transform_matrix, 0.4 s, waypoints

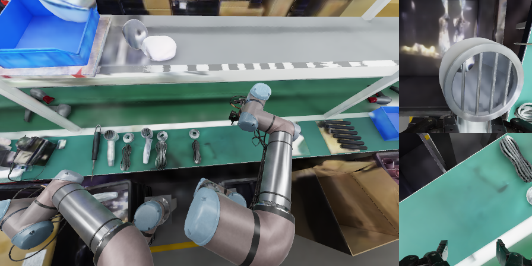R 422 -301 246, 1 0 -100, 55 84 0, 69. L 90 523 172, 6 -26 -96, 99 12 4, 36. Camera 72 4 988, 39 -9 -92, -9 -99 6
right matrix: -0.836 0.549 0.006 0.422 0.549 0.836 -0.005 -0.301 -0.008 -0.001 -1.000 0.246; gripper: 0.069
left matrix: -0.104 0.992 0.064 0.090 0.959 0.117 -0.257 0.523 -0.262 0.035 -0.964 0.172; gripper: 0.036

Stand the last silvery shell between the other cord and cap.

right matrix: -0.836 0.548 0.006 0.422 0.548 0.836 -0.004 -0.301 -0.008 0.000 -1.000 0.246
left matrix: -0.088 0.996 0.029 0.086 0.953 0.092 -0.290 0.475 -0.292 0.003 -0.957 0.235; gripper: 0.000
